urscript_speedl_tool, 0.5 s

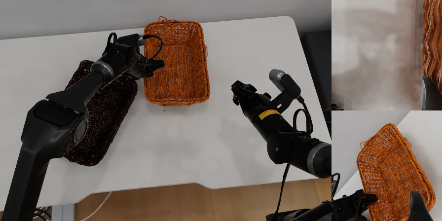R 186 690 334, -21 55 81, 69 67 -28, 31. L -58 868 481, 24 93 29, 96 -26 5, 14. Camera 949, 0 93 38, 100 0 0

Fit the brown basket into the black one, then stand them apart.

speedl(in_tool([0.000, 0.000, 0.000, 0.00, 0.00, 0.00]), a=5) # right
rq_move(176) # right
speedl(in_tool([0.052, 0.045, -0.147, 0.01, -0.01, 0.00]), a=5) # left
rq_move(255) # left
